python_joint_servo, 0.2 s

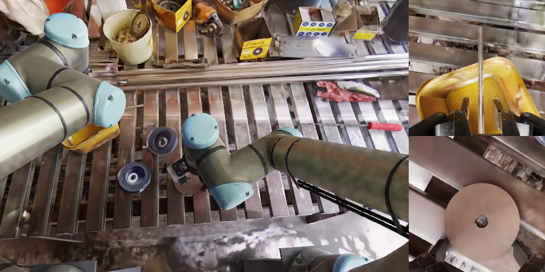R joints 115 -80 135 -146 -90 86, 302 -38 -1, 0 0 -100, 86 50 0, 88. L joints 62 -84 116 -110 -75 52, 467 317 111, -5 34 -94, 99 16 0, 35. Camera 73 -15 776, 42 -6 -91, -6 -100 3
right.servo_j([2.014, -1.388, 2.352, -2.539, -1.578, 1.501])
right.gripper.move(0.088)
left.servo_j([1.089, -1.462, 2.024, -1.928, -1.302, 0.910])
left.gripper.move(0.035)

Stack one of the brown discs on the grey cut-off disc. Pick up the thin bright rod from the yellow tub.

right.servo_j([2.014, -1.389, 2.350, -2.533, -1.578, 1.502])
left.gripper.move(0.034)
